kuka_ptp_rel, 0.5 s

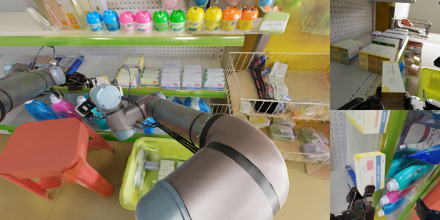R joints 132 -53 80 -175 -85 -75, 549 387 616, 56 63 -54, -57 -19 -80, 87. L joints 111 -62 86 -106 -155 -84, 638 444 607, 26 -86 -43, -95 -31 6, 34. Camera 74 -20 1093, 64 10 -76, 10 -99 -5

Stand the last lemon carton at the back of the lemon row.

R: GRIP(87.2)
L: PTP_REL {A1 0.01, A2 -0.02, A3 0.14, A4 -0.76, A5 -0.04, A6 -0.55}
L: GRIP(0.0)
